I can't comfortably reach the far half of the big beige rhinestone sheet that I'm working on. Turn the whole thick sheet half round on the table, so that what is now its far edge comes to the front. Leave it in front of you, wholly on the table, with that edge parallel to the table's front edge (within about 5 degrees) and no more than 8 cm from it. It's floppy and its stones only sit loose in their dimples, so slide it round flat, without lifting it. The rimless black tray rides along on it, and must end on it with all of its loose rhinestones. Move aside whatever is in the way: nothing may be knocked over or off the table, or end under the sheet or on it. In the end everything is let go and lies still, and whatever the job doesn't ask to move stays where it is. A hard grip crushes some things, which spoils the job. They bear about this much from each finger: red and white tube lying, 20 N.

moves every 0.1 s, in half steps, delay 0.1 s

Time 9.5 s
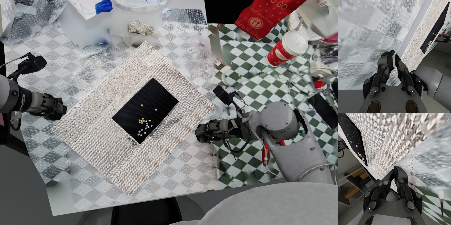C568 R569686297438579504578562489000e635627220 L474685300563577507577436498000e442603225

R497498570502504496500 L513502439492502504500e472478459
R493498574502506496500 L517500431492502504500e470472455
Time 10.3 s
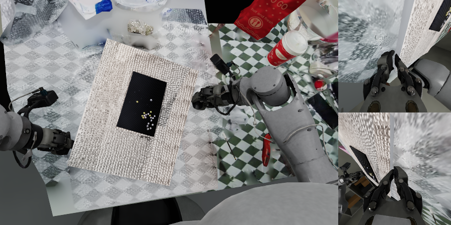C568 R566685321442581511579559485000e630627240 L482685278560580501580440501000e435595210

R468498553506506502500 L543500442498502502500
R464498550508506502500 L549500444496504500500
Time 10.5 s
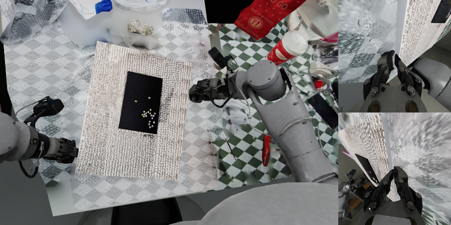C568 R563685328442580515578560484000e626626245 L487685271559581500581441501000e434593206

R458498552510506504500 L556498445
R458498546510506504500 L556498451
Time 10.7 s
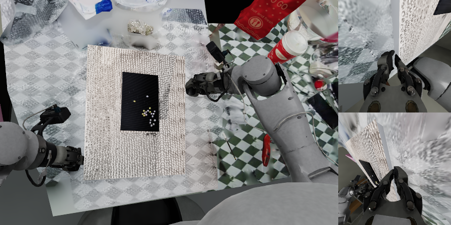C568 R561685333442579519578561484000e623626247 L490685267558581499581442501000e433592204

R454496540510506502500 L558498455498504496500e511508473
R450498540512506501500 L564498457e515516475
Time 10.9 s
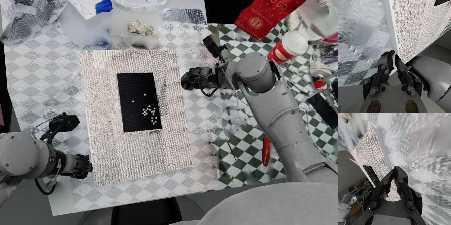C568 R556685339443578525577562484000e619625250 L496685262558581498581442500000e434593202

R450496536512504503500 L564498463
R449498530510504502500 L569496469500502494500
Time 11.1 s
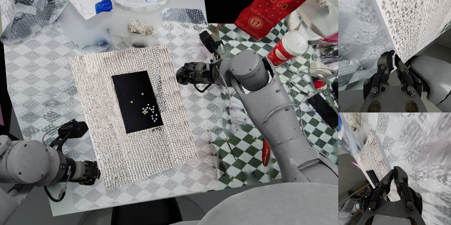C568 R552685343442576530576563485000e615625251 L503686258559581497581441500000e435594200

R447498532512504499500 L573496473500502492500
R447496528512502501500 L569496475500502492500
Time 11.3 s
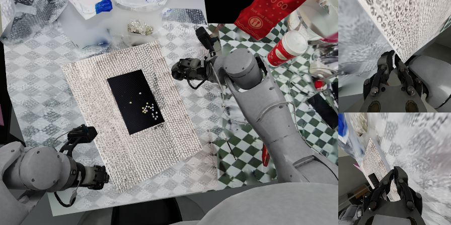C568 R548685347444575535576563486000e612624253 L509686256560580496580440500000e437596199

R443496521510500502500 L569496479500502492500
R439498517510498500500 L573496481500502492500
